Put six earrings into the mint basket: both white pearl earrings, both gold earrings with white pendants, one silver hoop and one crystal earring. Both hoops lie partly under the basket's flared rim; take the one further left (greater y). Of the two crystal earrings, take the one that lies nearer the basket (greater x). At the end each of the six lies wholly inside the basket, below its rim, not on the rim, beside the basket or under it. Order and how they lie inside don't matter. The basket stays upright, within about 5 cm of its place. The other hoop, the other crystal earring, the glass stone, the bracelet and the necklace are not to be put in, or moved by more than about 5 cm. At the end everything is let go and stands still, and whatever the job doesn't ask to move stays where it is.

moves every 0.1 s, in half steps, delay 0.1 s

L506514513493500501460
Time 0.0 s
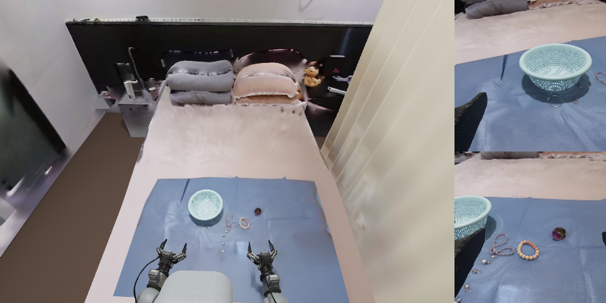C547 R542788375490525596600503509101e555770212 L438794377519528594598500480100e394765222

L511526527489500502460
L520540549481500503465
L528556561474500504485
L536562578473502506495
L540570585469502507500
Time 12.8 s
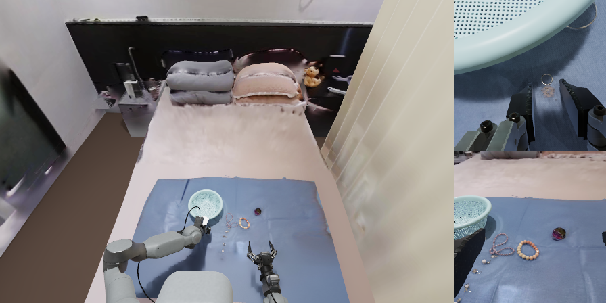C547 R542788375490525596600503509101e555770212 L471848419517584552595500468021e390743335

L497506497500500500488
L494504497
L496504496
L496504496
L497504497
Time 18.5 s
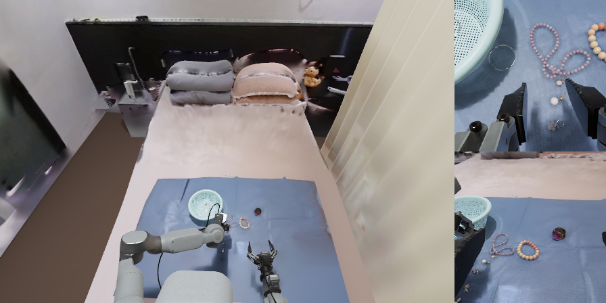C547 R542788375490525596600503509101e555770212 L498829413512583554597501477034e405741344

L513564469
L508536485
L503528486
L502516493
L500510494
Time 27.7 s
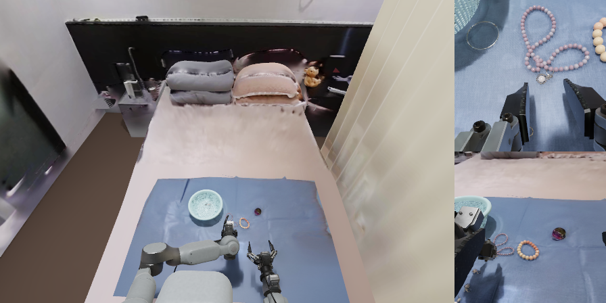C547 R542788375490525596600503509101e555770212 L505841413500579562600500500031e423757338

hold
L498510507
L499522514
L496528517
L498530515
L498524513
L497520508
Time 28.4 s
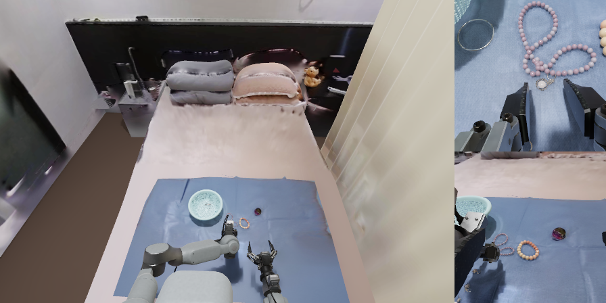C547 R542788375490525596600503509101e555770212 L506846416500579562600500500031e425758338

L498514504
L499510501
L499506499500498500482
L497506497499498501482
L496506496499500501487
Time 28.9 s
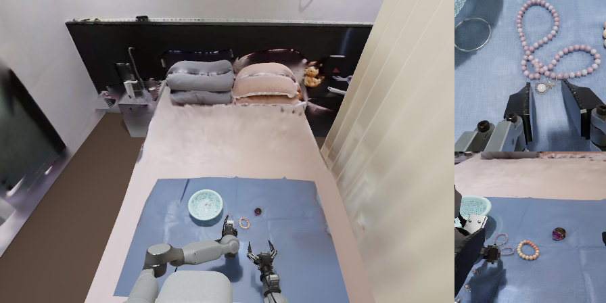C547 R542788375490525596600503509101e555770212 L506848417500578562600500501024e426759338

L494506497499500501492
L494506497499500501492
L494506497499500501492
L494506497
L494504497
L496504498
L496506498
L496502496
L496500493
L495498486
L498496480
L502486479
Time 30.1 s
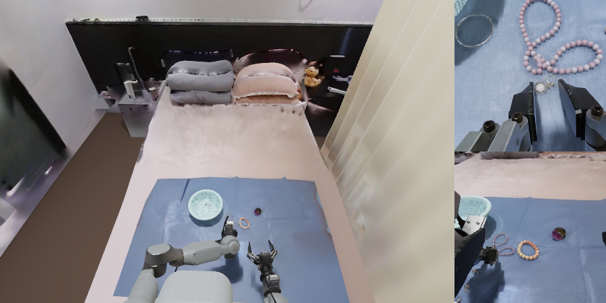C547 R542788375490525596600503509101e555770212 L505848416499579562600501501022e426759337

L504476480
L506466489
L506462497
L506470503
L503484506
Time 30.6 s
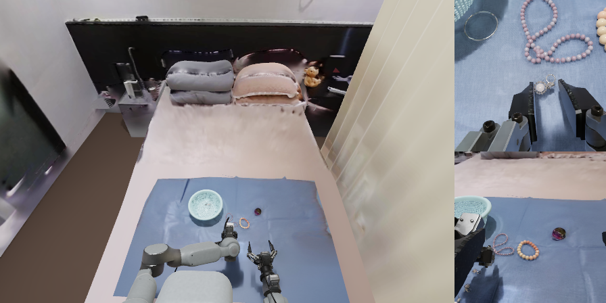C547 R542788375490525596600503509101e555770212 L505843412499579561600501501022e423758338

L501492504
L501492504
L501492504
L501492504
L501496504
hold
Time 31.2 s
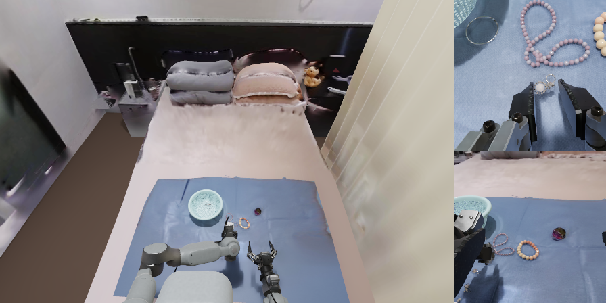C547 R542788375490525596600503509101e555770212 L505842412499579562600501501022e423758338

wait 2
L497482503
L496466504
L491434511499502499490
L488414516497504500490
L465400545497508500490
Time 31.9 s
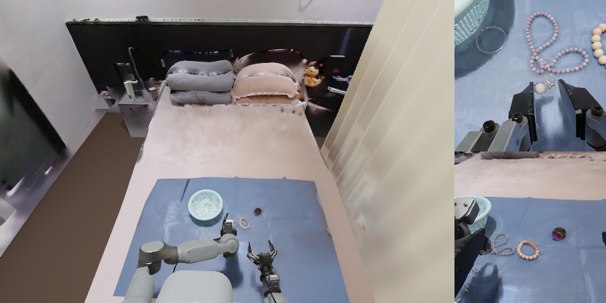C547 R542788375490525596600503509101e555770212 L504834413499580560600501500022e419754340

L447400564496510498490
L418430588496510498490
L412458599496510498490e440460503
L397492604493508501490e455468501
L397508607493506501490
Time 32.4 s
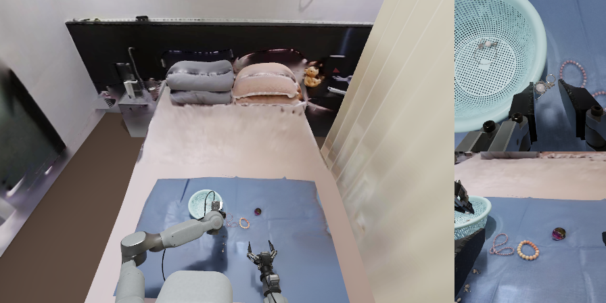C547 R542788375490525596600503509101e555770212 L488818430506583556599500489022e406743344

L407540600494506503490
L419568592494506503490
L449596560493506504490
L471598537496504504490e556504517
L491584517e549506512
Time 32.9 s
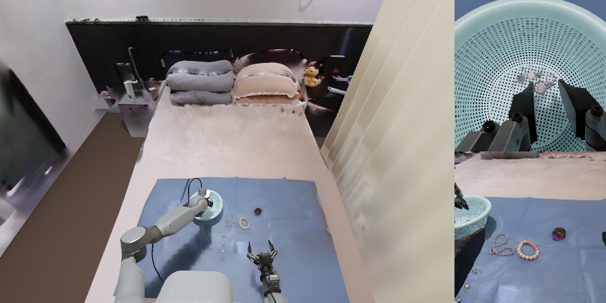C547 R542788375490525596600503509101e555770212 L473831451510585551598499482022e407739346

L490564512
L492538510
L494530503
L496516501
L499508499
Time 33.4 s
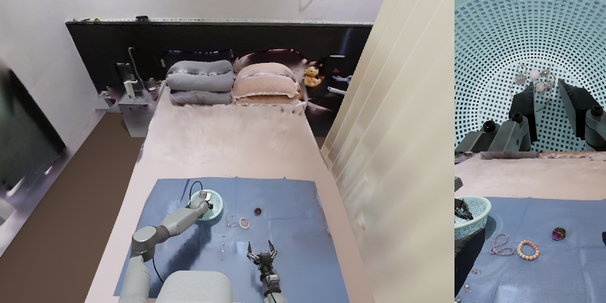C547 R542788375490525596600503509101e555770212 L472842454509586550598500482022e415741347

L501504499
L503504497
L501504499
L500504497
L500504497
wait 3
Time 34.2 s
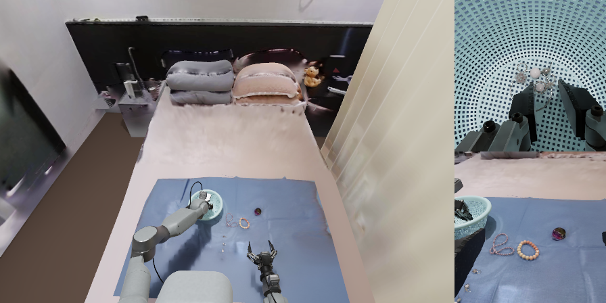C547 R542788375490525596600503509101e555770212 L472843454509586550598500482022e416741347

hold
L500500500500500500514
L500500500500500500510
L500480494500500500507
L498462489
L501430480500506500500
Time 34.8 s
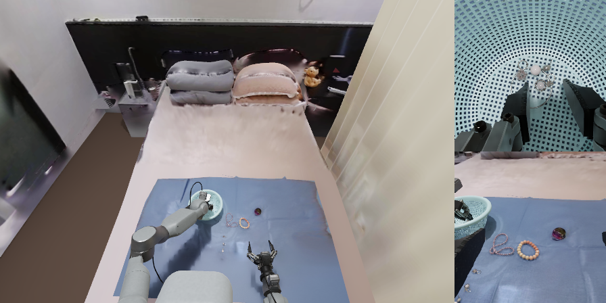C547 R542788375490525596600503509101e555770212 L471842452509586550598501482030e413740347

L503406473501512499500e429442502
L517402447502522496500e414434494
L523408425503532500500
L538442396500534500506
L548462386501534499506
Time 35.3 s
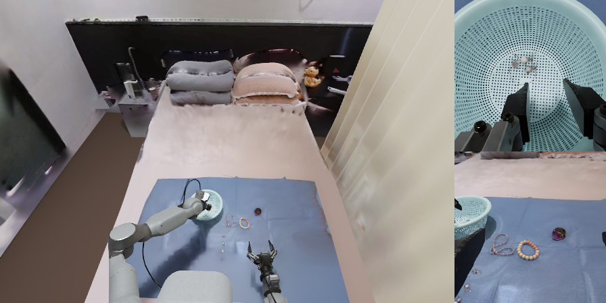C547 R542788375490525596600503509101e555770212 L473822440517586549594500466031e395729345

L551486378501534499505
L553496376501534499500e461470484
L554508378500534497500e472472490
L548516381500534500500
L542538392500532500500
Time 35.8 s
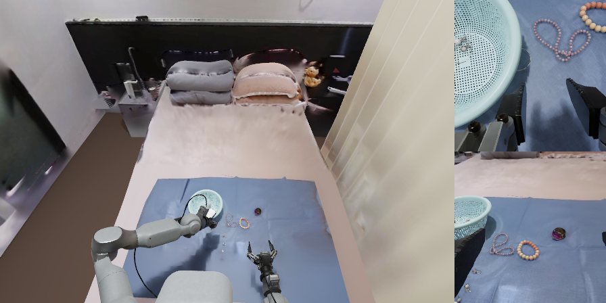C547 R542788375490525596600503509101e555770212 L485820411532585543581500441036e385724340

L545558397501532499500
L529576419500528500500
L520580439497524500500
L510564466500514500500
L504550480
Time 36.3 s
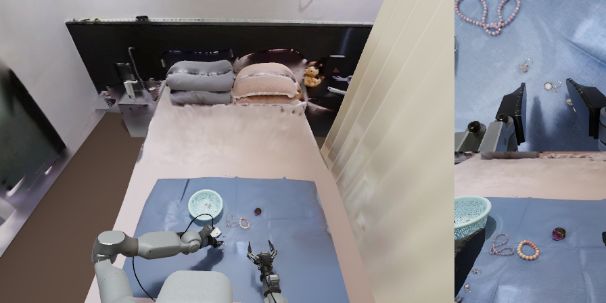C547 R542788375490525596600503509101e555770212 L493834392542584535564500423036e385728339

L503532486
L503520492
L501510499e508496506
Le507492507
L498498504
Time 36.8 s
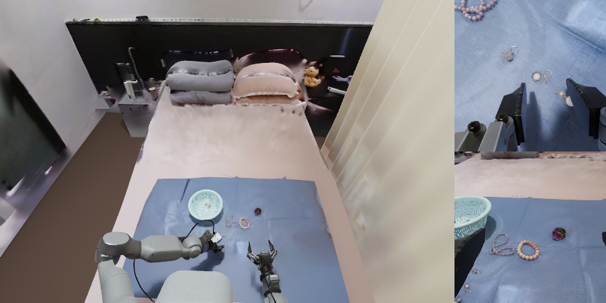C547 R542788375490525596600503509101e555770212 L494841388543584534563500422036e386731339

L498496507
L498498504
L498500504
hold
hold
hold
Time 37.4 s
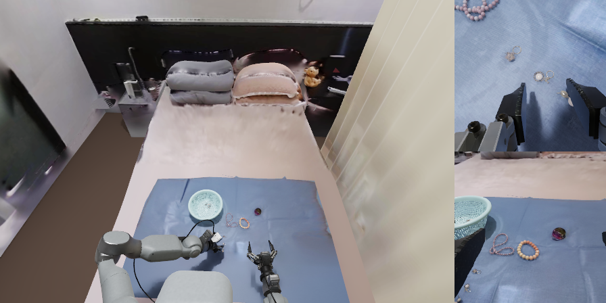C547 R542788375490525596600503509101e555770212 L494841389542584535563501422036e387730340

hold
L504510504
L509522510
L511532509
L508534506
L506530503
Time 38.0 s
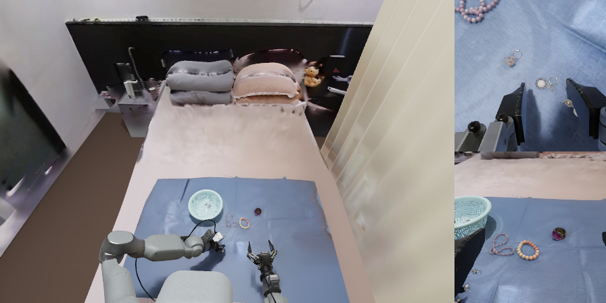C547 R542788375490525596600503509101e555770212 L496844391542584535563501422036e390732341

L504524502
L503516500
L499510499
L500506497499502501477
L500506497499502501477
